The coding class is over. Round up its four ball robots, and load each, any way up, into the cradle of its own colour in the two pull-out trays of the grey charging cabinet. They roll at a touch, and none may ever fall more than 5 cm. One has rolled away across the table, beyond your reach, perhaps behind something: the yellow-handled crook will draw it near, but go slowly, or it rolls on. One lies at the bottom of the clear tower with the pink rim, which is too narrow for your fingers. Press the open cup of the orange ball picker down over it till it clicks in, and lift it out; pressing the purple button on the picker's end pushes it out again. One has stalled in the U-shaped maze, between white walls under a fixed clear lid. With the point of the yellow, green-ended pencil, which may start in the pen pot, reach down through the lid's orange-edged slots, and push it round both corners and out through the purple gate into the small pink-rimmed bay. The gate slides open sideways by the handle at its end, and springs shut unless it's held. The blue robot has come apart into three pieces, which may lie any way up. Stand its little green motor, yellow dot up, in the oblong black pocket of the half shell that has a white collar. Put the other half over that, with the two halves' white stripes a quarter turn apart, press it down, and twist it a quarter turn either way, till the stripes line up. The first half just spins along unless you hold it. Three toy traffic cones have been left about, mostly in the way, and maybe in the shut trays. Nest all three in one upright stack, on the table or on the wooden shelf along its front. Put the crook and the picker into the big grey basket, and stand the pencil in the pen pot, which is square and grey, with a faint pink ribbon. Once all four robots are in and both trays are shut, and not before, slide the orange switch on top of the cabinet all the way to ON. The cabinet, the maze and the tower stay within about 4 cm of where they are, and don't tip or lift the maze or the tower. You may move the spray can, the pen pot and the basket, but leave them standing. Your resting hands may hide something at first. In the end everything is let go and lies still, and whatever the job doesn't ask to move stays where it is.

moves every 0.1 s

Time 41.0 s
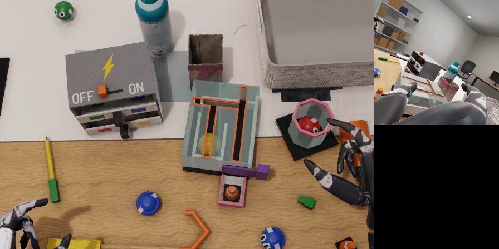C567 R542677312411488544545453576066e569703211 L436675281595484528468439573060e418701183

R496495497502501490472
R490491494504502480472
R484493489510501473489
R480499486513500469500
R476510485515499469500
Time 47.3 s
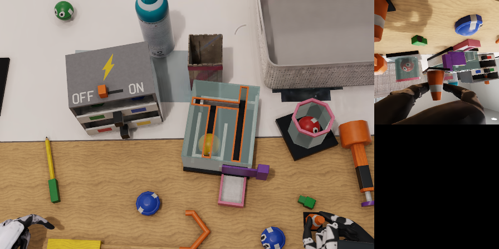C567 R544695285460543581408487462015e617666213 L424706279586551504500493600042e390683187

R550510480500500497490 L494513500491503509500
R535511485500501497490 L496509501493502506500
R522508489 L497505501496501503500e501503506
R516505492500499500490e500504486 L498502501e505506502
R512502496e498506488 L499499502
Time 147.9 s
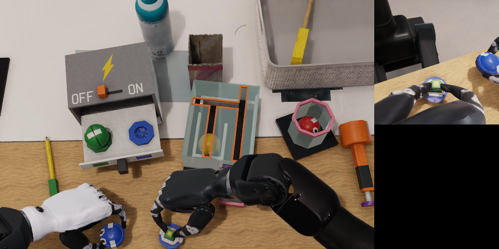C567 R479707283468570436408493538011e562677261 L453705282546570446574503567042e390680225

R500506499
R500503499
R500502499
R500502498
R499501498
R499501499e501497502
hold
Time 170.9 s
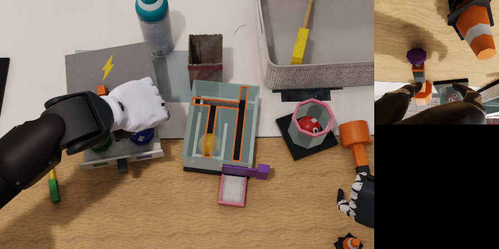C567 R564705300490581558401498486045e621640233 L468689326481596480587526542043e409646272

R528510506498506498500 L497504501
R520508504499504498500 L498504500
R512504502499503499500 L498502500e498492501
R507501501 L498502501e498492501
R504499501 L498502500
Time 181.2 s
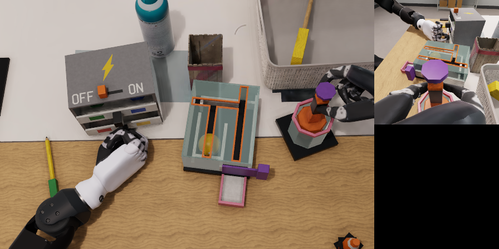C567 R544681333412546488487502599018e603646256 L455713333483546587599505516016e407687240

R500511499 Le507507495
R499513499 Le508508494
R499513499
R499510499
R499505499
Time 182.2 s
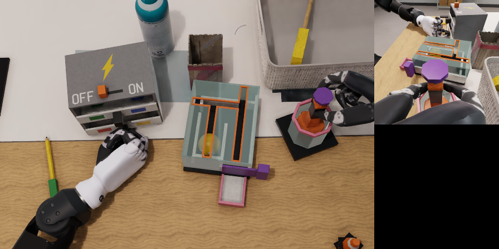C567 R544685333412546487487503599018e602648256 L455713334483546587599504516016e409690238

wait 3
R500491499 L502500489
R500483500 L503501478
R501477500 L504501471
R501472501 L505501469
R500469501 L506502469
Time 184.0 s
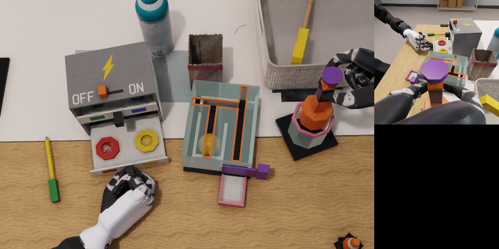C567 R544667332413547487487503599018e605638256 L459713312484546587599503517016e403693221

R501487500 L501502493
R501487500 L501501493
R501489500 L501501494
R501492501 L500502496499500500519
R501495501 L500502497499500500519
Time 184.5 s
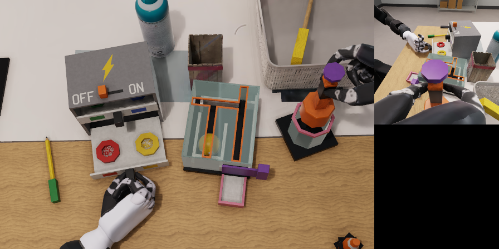C567 R544664332413547487487503599018e606637256 L459713310484546587599504516020e403693219

R501496501 L500502497500501500510
R500496500e501494500 L499498499
R500496500e501493500 L498497500
R502497501 L499498500
R501497501 L500498500
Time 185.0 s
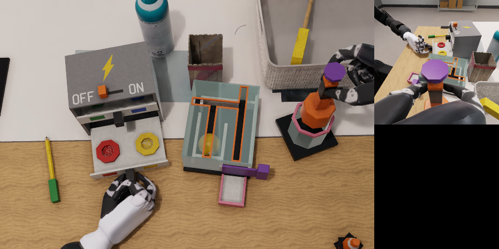C567 R544664332413547487487504599018e606635256 L459714310484546587599504516024e403693219

hold
hold
hold
hold
hold
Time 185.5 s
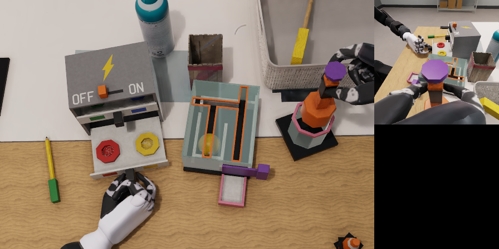C567 R544664332413547487487504599018e606635257 L459714310484546587599504516024e403693219

hold
hold
R477499496500497501490
R454499492500496501490
R440497489500494500490
R435498486500492500490
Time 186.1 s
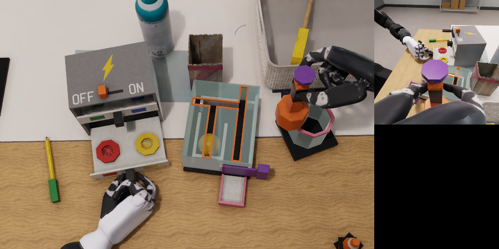C567 R530663330413547484484503599018e601635260 L459714310484546587599504516024e402693219

R437496488500493501490
R437497488500494501490e471493522
R437497487500494500490e468490522 L501490492
R438497488501494498490 L502480484
R437495489501497500490 L499477483496498498500
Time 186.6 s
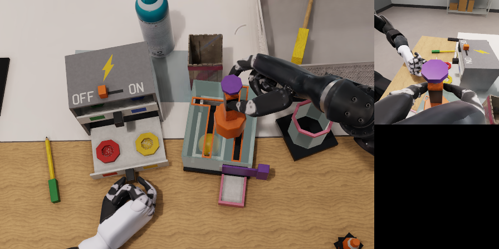C567 R503661327414546480478502598018e588633270 L460709306484547587599503516024e400691217

R435497488 L495480486493497496500
R437500489501500499490 L485477494488496492500
R438500491502503498490 L477475500484496488500
R437498491502504498490e444472515 L469465501481494486479
R435497490502503498490 L467457498478493485479
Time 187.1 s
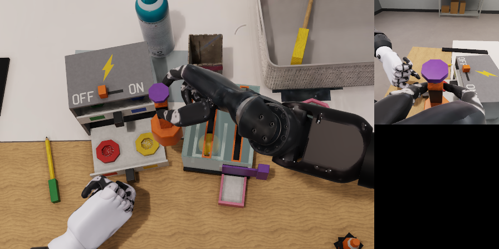C567 R475662325412545486486504599018e567624278 L452699302492575566596488525011e391683216

R435498490503503498490 L468449499477493485492e459446517
R435499491503504499490 L468447503477493485505e459437521
R440506492502503499490 L467444513478493487500
R445512495501502499490 L470443519479493486500
R462522499e456506495 L472441524478493486505
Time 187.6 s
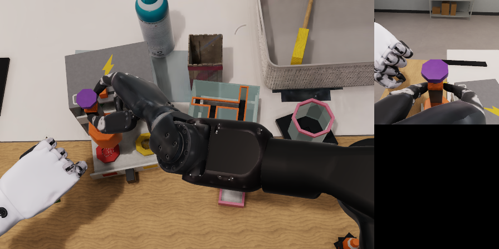C567 R450664324411545494494501600018e542622280 L440676303516596522586475544004e377659226

R476529501e468508495 L474441526477492485505e488441530
R488527501 L487448533479492486500e499453538
R495522501 L498458538480492487500
R497519498 L518476536485495488500
R498516498e492501498 L530490533490497491500
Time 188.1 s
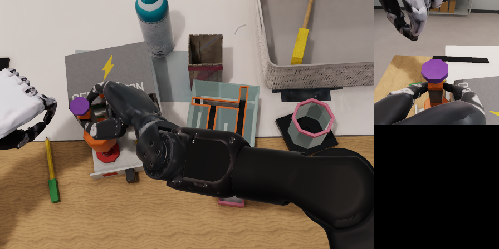C567 R446673325411546495495501600018e534626279 L438658318538592491573476563004e379644243

R498513497e491496498 L533499525492499493500
R499511499 L530502521493500494500
R496501500 L521501515495500496500
R497502500 L516500511496500497500
R497502499e495496499 L509500505
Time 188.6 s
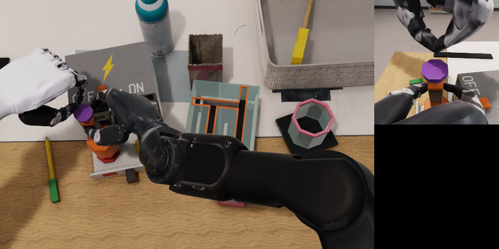C567 R446677325412547494494502600018e532626279 L448659325544588483571477567004e387646254

R498502499e495495499 L505500502
R498500499
R497498499
R497499499
R498500499
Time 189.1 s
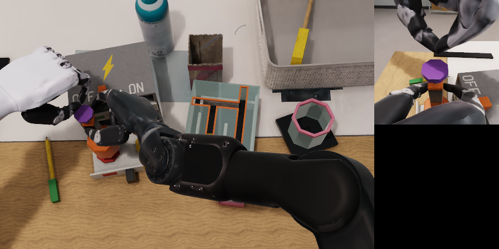C567 R446678325412547494494501600018e531625279 L448659326545588482571477567004e388647255

hold
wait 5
R499501500500500501490 L500507500
R499502500500500502490 L500513500
R500503499 L500516499
R500503499 L500518499
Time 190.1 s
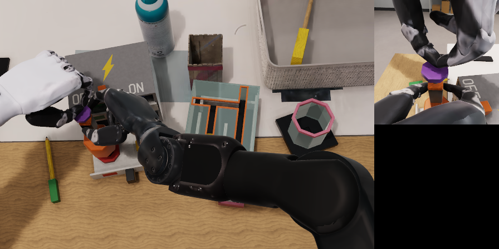C567 R445677325411545494494501600018e530625279 L449663326545588482571478567004e388648254

L500517499
Re496495499 L500514500
Re496494499 L500512500
L499509500
R499496501 L499508499
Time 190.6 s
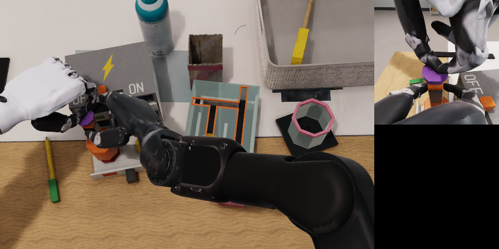C567 R446679324411546494494502600018e530624278 L449668326545587482571477567004e389651254

R499497501 L499509499e497498498
R500498501 L499511500e497498498
R500498500 L499511499
L499506500
L499504499
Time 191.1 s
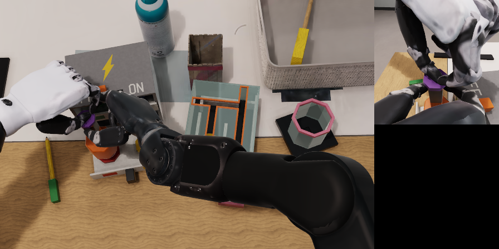C567 R445678324411546494494501600018e530624278 L450670326546587482571477567004e388651253

L498504499
L498505499
L498504499
L498504499
L498504499
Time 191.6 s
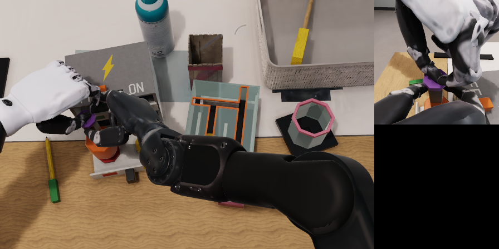C567 R446678325411546494494501600018e530624278 L450670326546587483571476567004e388651253

L499503499
L499503499
L499502500
L499502500
L499502500
R500494501 L499494500
R501488502 L499486500
R500484501 L499480499
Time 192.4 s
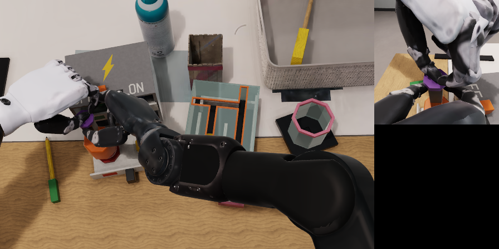C567 R445676324411545494494501600018e530622278 L449668325545588482571477566004e388649253

R500482501 L500476500
R500479500 L497462499
R501476499 L493448498
R503472500500502498490 L478447494503500499500
R507472502501504497490 L465453491504500499500
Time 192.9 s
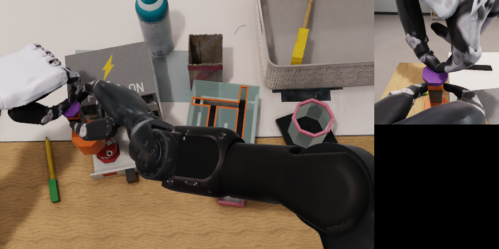C567 R443664323410544494494501600018e530613277 L444653323544587480572478566004e385641252

R520469502503510491490e499454490 L458484486512502508529
R532467501503517486490e497442483 L458511483520504515529
R545466507505516483490 L470532478521507517517
R552467514506514485490 L479542477520507518505
R560475522504514489490 L488546479520508517500
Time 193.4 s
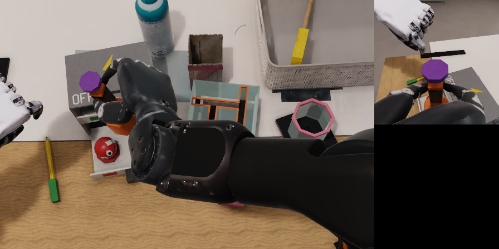C567 R460649326421558518519496598018e533592272 L427663317516598512583480553026e375642236

R562482524502513491490e521469489 L495548479520508516500e489509466
R564488527501512492490e521474490 L498550479520508516500e491508469
R563488528502510493490 L497553478519508518500
R563489530501510495490 L497554480519507516500
R565494531501510495490 L497554481519507515500
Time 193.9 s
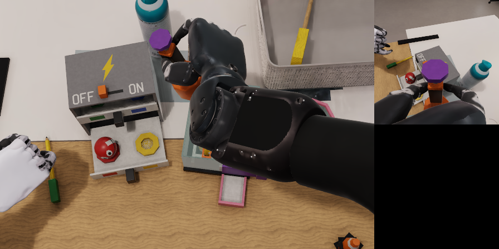C567 R486642338430564532534490593018e543583268 L422687310487586550593494535026e373651222

R567500531500509495490e524495498 L499554481518507515500
R568504531499509496490e523497499 L498554482518506514500
R568506532500508497490 L500543489513504509500
R565504532500508499490 L502535494506501504500
R567509531499508500490 L503519500505501502500
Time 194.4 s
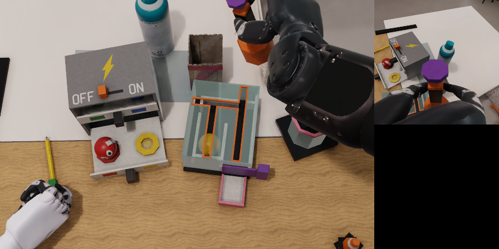C567 R513640351436565540543487589018e555583268 L421710304476568569596507527026e377665215

R569516531498508500490 L502508504505501500500
R569519530498507501490e526521508 L502501504503500499500e508515495
R568522529498507501490 L501497504e507513494
R568527528498506501490 L501494504
R566530527498506502490 L501494504
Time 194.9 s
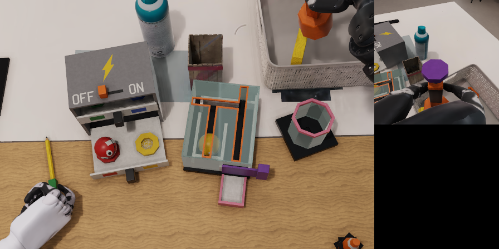C567 R540644366436562545549488586018e566593272 L421712304475566571596507527026e379670213

R563540525498505504490 L502493504
R559547523498504505490e525558512 L502494504
R549556515497503507490e523563510 L501495503e504507497
R542561509496504511490 L501497502e504508496
R529563502496502508490
